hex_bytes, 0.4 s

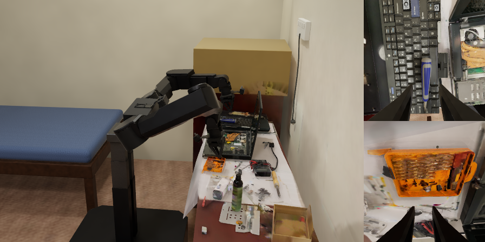R 172 738 1578, 20 98 -6, 28 0 96, 24. L 280 677 2066, 28 96 -4, -28 4 -96, 37. Base. Camera 807, 0 34 94, 100 0 0

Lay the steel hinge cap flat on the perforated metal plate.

82A84D8BE7E17FD7FAC2E8008008008008008009F9800800800
